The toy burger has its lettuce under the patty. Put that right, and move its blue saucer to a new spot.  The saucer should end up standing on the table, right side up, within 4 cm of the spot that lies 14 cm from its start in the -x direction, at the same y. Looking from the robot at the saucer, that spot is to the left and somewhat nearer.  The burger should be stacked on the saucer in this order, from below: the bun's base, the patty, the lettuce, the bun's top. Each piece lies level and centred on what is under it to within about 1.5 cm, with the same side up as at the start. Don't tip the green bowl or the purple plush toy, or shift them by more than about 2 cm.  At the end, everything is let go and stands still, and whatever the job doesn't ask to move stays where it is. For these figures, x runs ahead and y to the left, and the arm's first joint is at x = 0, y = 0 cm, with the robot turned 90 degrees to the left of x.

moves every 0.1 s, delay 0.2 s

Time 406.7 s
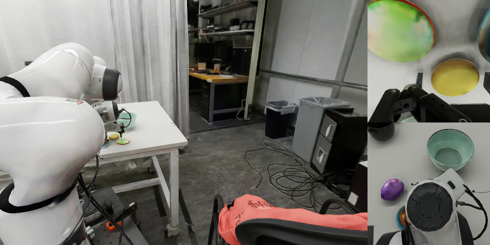C522 R396636528495591540401500489081e427526402

hold
R500498499499500499460
R500498499499500499460
R500498500500500500461
R499498500500500500470
R499498500500500500479
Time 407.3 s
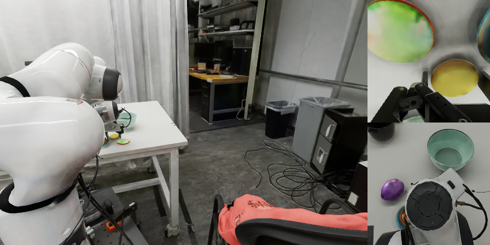C522 R396636528496592540401500489061e427526402

R500499499500500500483
R500495499500500500483
R500491499500500500483
R505484500
R510478500
R524478500
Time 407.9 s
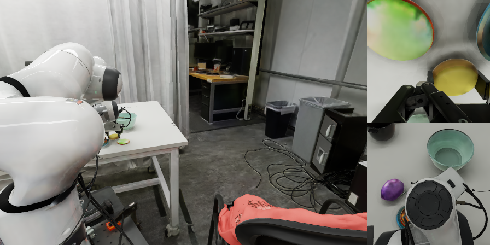C522 R396634529495591541401500489057e427525402

R536481498
R547488497498499500490
R551492496498498500490
R543495495
